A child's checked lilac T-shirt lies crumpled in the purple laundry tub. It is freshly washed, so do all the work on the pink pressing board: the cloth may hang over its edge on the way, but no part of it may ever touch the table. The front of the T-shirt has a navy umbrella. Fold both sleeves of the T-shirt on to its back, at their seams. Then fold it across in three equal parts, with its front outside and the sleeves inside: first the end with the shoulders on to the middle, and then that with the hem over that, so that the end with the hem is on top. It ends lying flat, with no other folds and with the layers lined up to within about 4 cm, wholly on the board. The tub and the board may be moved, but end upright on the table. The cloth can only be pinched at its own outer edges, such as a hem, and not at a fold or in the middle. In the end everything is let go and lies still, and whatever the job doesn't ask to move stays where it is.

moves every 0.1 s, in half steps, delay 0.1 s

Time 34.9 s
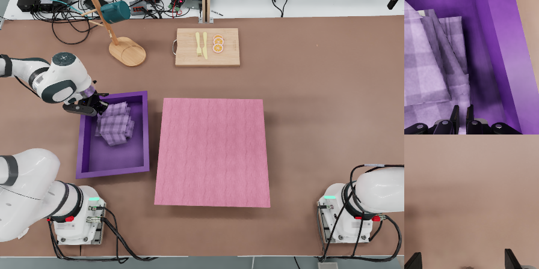C569 R646637398501599485600498499089e640589293 L381753372494600493401496515012e338605304

R445496473514484502500 L494422486e504468432
R442496465516482504492 L489422476496496504490e496474425
R442496459517480505492 L495420473496496502490
R438496458519478506492 L505410472496496499490
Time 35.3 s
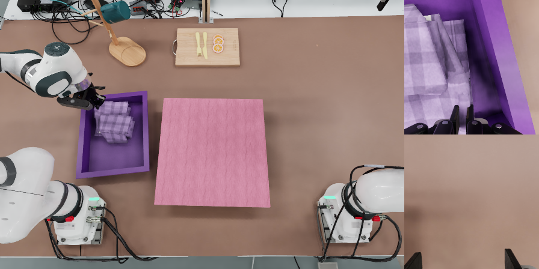C569 R638637397502600490600499506085e639588288 L381741373493600494401494515012e338601296

R448498462516482507500 L508428474494496497490
R445500462516482507495 L513426471496496496490e451514438
R441500464517480508500 L520422467494494492490e436526440
R432502464517478508500 L527408465495492487490
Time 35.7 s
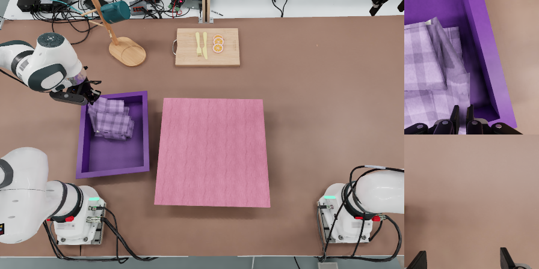C569 R630636394502600497599499515079e639587279 L379730372489599494402490515012e337599287

R442500465514482508500 L527420471497490486490
R442500462514482508500 L527414471498488484490
R439498462516482509500 L530410468498486484490
R434498462519478509500 L533400465500484486490
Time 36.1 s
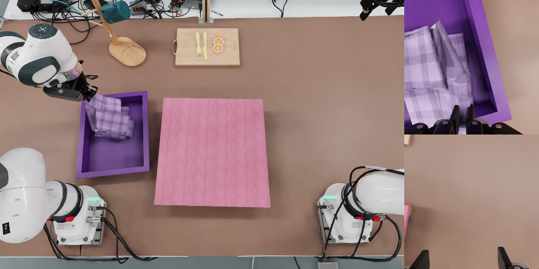C569 R622636391500600504597499523076e640587272 L381719371490599495401491514012e332601281

R445498465514482508500 L527416468498486487490e448534451
R444498464514482508493 L527414465500486489490e452534452
R439498462514480508493 L529412464498484487490
R432498464516478509493 L533400459498484487490
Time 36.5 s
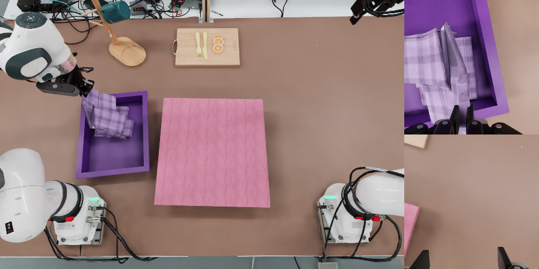C569 R614636388498599510595499531073e640587266 L384708369493600496401493509012e328604275

R444500466514482508500 L526416464498486490490
R444498464512482508500 L524414462498486490490
R439498462510480510500 L524412460498486490490
R432496461510478510500 L527402457498486490490
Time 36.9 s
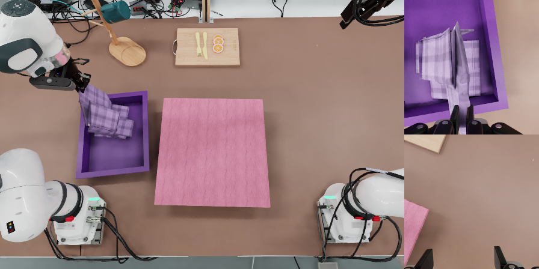C569 R605636385495599515592499539069e641588261 L387696367495600497400495504012e325606271

R444496466509482508500 L523418461498488490490
R442496465509480508500 L523414461498486490490
R438496464510480510500 L524412460498486490490
R431496463510476510500 L527402457498484490490
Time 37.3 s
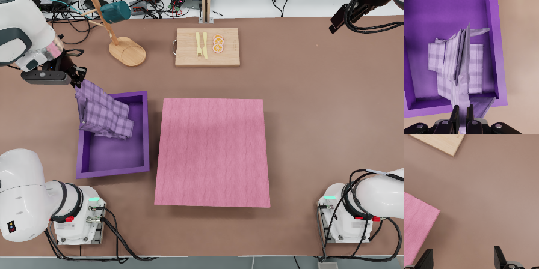C569 R596635382491598517588500548069e642589258 L389684365497600498400497499012e324606268

R445496465509482508500 L521418460500488492490
R444496464509480508500 L521416460501482493490
R441496464507480510500 L523414458500474494490
R434494462509478511500 L524406454500468494490
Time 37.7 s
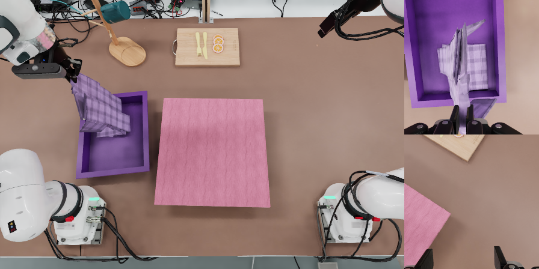C569 R587635379487597519583500555069e643589256 L392672363498600500400498492012e324606266

R447496466509482508500 L520422458498474496490
R445496465509480508500 L520420461500474497490
R441494464509480508500 L521416460500472497490
R434494462510478510500 L526408458500468497490
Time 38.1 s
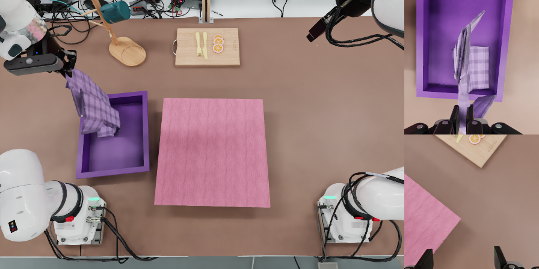C569 R579635376483596521578500563069e643589255 L395661361498600502402499480012e325605263

R447494466507482510500 L521424463499474499490e530482474
R445494465507480510500 L521422463499472499490e536478473
R444494464506480511500 L523420464497470500490
R437494462507478512500 L526412467499466501490
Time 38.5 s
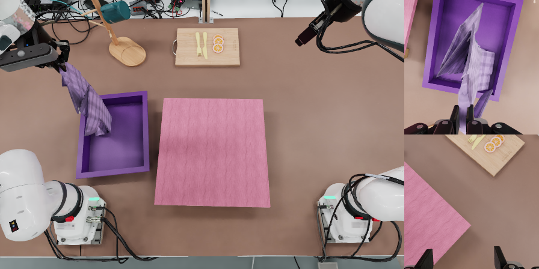C569 R570635373479595522572500570069e644589255 L397649357499600505406501467012e327604261

R449494466507482510500 L526428472497472503490
R448494465507480510500 L529426472496472504490
R444494464506480511500 L532424472496470504490
R437494462507478512500 L533414471496466504490
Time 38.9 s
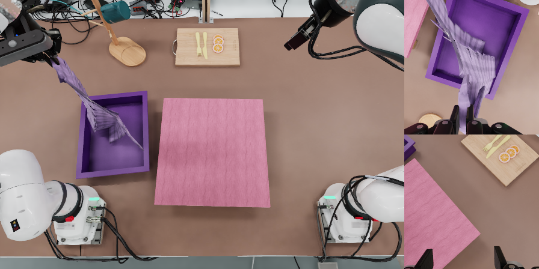C569 R561634369474594522565500576069e644589255 L399637355499600507411502455012e331602259

R448494468506482511500 L530428474497474503490
R439496465506480511500 L532428472497470503490
R428494463506476511500 L536428468497464503490
R431494465506476511500 L533434468494464503490
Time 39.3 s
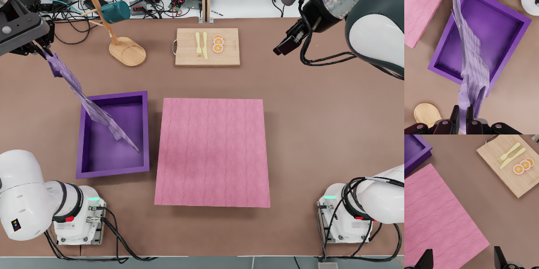C569 R552634365469592522558500582069e645590255 L402626352497600509418502443012e336599259

R421496464505474513500 L533442471494462503490
R414496466505472513500 L532454475493460504490
R421498473505476513500 L529468478493462504490
R414498472505474513500 L529470478493460504490
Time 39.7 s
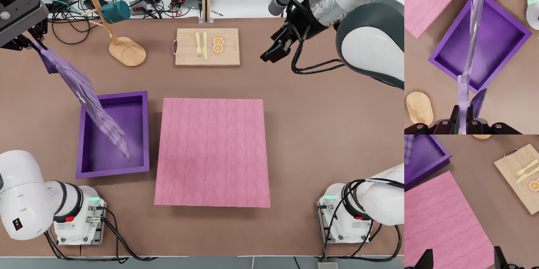C569 R542633360462590521548500588069e645589255 L404617350494599509430502429012e342596259

R409498472503472514500 L530470476494458503490
R417496474502476513500 L528472476494462503490
R413496473502474513500 L529470475494462503490
R406492472502472513500 L530468474494460503490
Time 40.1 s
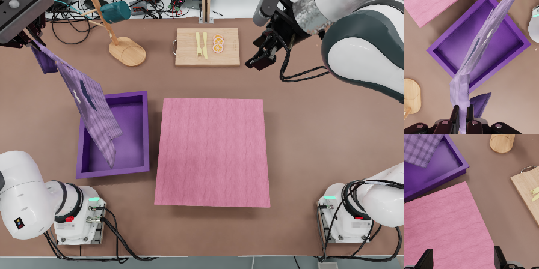C569 R531633355456588518537500593069e645589258 L406613348490599509445502417012e347594260

R413488476500474511500 L532472475493464502490
R407488473499474513500 L533470476493462502490
R402486473500472514500 L535470475494458503490
R412486477500474514500 L532474478494462503490
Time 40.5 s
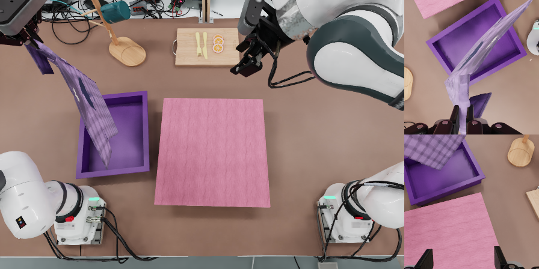C569 R520633351450586513526500597069e643588262 L408609346488599507461502408012e352592260

R407488476500474514500 L533472476494462503490
R409488475499474513500 L533474476493462502490
R412486477499476513500 L532474478494464500490
R430486484499482510500 L528482482494474500490
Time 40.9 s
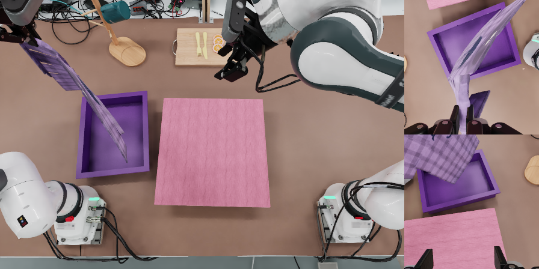C569 R509633346445583508514500599069e639587266 L410605344485599505480502402012e357590261

R440486488499484510500 L526484484494478500490
R446486488499486510500 L525488482494480500490
R449486487499486510500 L523490481493480499490
R451488487499488510500 L523490481493482499490
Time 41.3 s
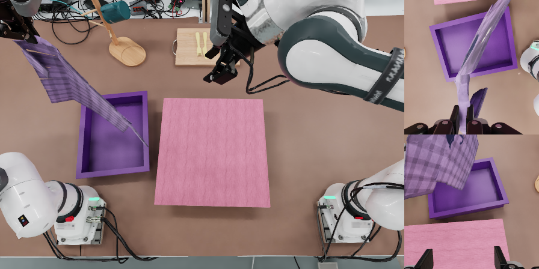C569 R502633344443582504507500600069e636587270 L411602343484599504491503400012e360589263

R456488489499488510500 L525492482492486500490
R460488490499490507500 L524494484492488500490
R463488493499490507500 L525496485493488499490
R463488493499490507500 L525496485493488499490
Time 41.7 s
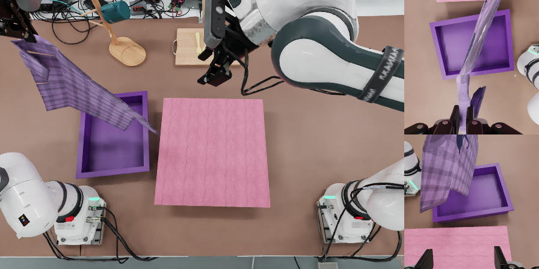C569 R498632343441581502503500600069e635587272 L411600342483598503497503400012e362589264

R462488491499490507500 L524496484493488499490
R469490492499492507500 L521498484493492499490
R473490494499494507500 L519500485493494499490
R479490496499496507500 L519502485493496499490
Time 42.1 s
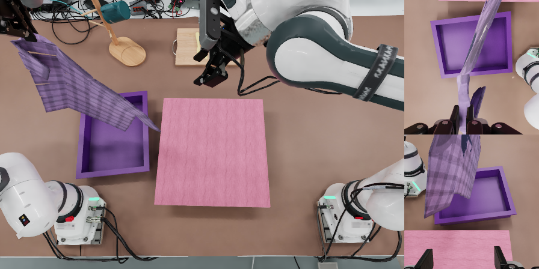C569 R495632342440580500500500600069e634587273 L412599342483598503501503400012e363589264

R481488496497496506500 L518502487493498499490
R483488498497496506500 L518502487493498499490
R483490498497496506500 L517502491494498500490
R486492498 L511502494
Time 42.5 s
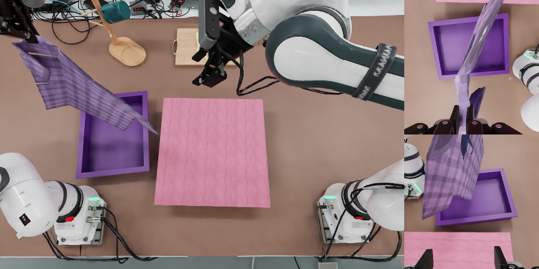C569 R494632342439580499499500600069e633587273 L413599341483599501502501400012e364589264

R490496499 L507500498
R494498500
hold
L497498497
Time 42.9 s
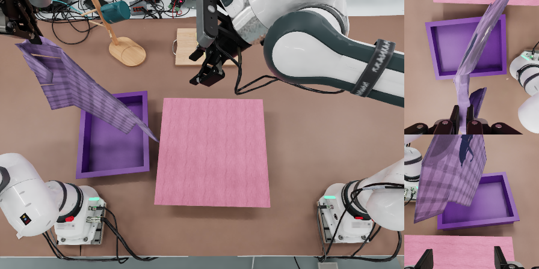C569 R493631342438579498498501600069e632587274 L415600341482598499503500400012e365588265

hold
hold
hold
hold
